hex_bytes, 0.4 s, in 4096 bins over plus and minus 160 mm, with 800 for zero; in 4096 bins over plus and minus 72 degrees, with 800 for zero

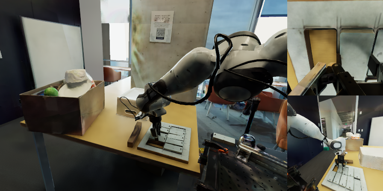R 113 522 746, 18 98 -7, 35 1 94, 49. Camera 559, 2 32 95, 100 -5 0

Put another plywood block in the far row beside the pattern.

7F57F57FE8007F67FBD6A
